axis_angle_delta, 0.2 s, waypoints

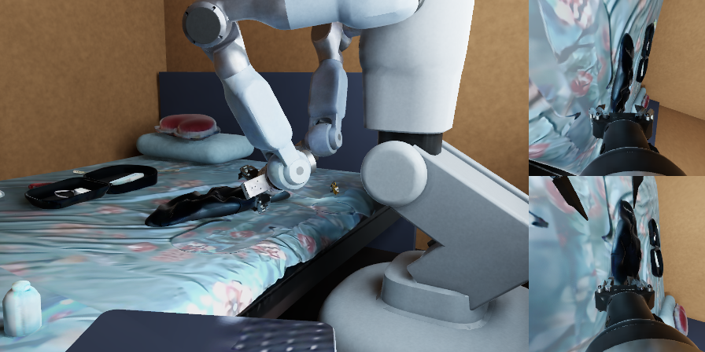R 498 -86 50, 77 9 -63, 64 -9 76, 40. L 428 54 94, 75 -52 -40, 47 0 88, 88. Camera -311 1142 433, 52 -83 -21, -85 -53 0

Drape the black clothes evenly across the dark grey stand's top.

right position: -0.5 1.2 0.8; rotation: 0.09 0.53 0.84 6.5; gripper: 0.0
left position: -0.1 0.0 0.0; rotation: 0.58 0.11 0.81 0.3; gripper: 8.9
